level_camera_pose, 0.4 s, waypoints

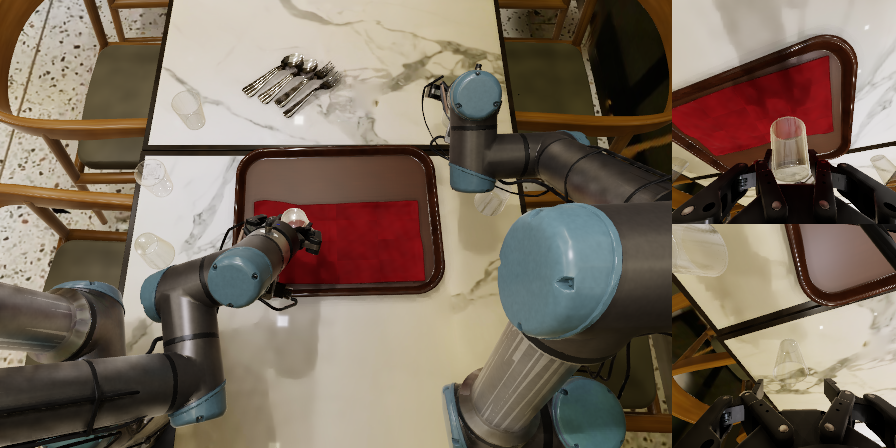R 269 864 605, 17 82 55, -96 0 29, 88. L -80 859 317, 15 82 56, -95 -2 30, 54. Camera 978, 0 94 35, 100 0 0
R567716401517582555404500529088 L480715329515582556405498530054

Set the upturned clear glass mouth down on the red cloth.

R568723403517582555404500529088 L480723329515582555405497530014
